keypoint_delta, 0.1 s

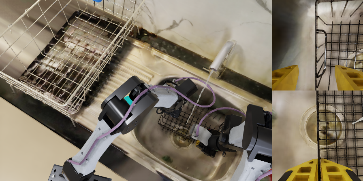R 258 1027 311, -41 86 29, 44 -9 89, 3. L 129 986 451, 0 94 33, 89 15 -42, 47. Camera 922, 0 88 47, 100 0 0

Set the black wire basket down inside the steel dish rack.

R507495499504500507499500500 L500500500496499502504501498
